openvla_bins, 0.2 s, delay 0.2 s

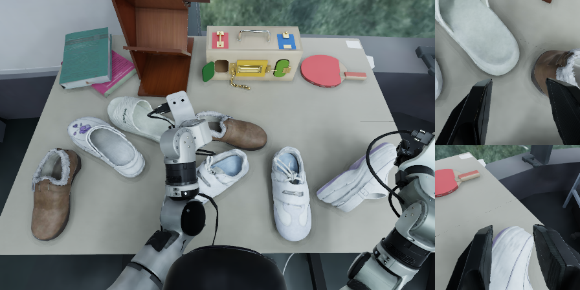R 441 3 554, 47 -55 70, 87 44 -23, 34. L -98 -53 661, -32 -15 93, 91 -33 26, 43. Camera 688, 0 -47 -88

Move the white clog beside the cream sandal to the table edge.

128 128 128 128 128 128 109 108 128 132 136 122 119 136
